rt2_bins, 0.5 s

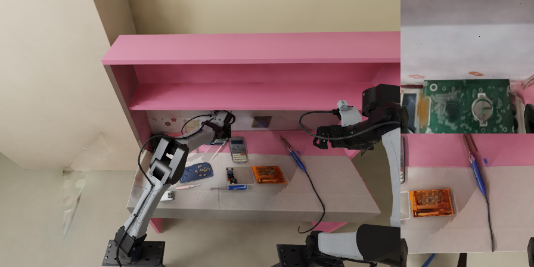R 279 -355 306, 46 1 -89, -2 -100 -2, 98. L 550 6 61, 70 0 -71, 1 -100 2, 97. Camera -118 50 801, 66 4 -75, 3 -100 -2

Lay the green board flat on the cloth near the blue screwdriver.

0 128 128 128 128 128 128 0 128 125 126 128 128 129 0
